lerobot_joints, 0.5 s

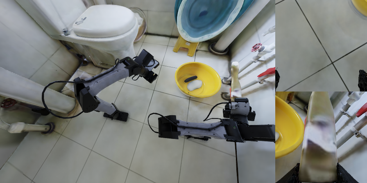R joints -81 27 25 -25 -65 -61, 178 -419 230, 95 -23 -19, -8 -82 57, 39. L joints -37 83 73 -46 0 0, 301 56 202, 45 -34 -83, -60 -80 0, 93. Camera -82 5 734, 40 19 -90, 22 -97 -10
{"right_j1.pos": -81.1, "right_j2.pos": 26.8, "right_j3.pos": 24.9, "right_j4.pos": -24.8, "right_j5.pos": -65.3, "right_j6.pos": -60.6, "right_grip.pos": 42, "left_j1.pos": -37.3, "left_j2.pos": 83.2, "left_j3.pos": 73.4, "left_j4.pos": -45.8, "left_j5.pos": -0.1, "left_j6.pos": -0.4, "left_grip.pos": 99}

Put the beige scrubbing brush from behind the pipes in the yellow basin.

{"right_j1.pos": -26.3, "right_j2.pos": 49.8, "right_j3.pos": 38.4, "right_j4.pos": -30.0, "right_j5.pos": -27.0, "right_j6.pos": -27.2, "right_grip.pos": 22, "left_j1.pos": -37.3, "left_j2.pos": 83.2, "left_j3.pos": 73.4, "left_j4.pos": -45.8, "left_j5.pos": -0.1, "left_j6.pos": -0.4, "left_grip.pos": 100}
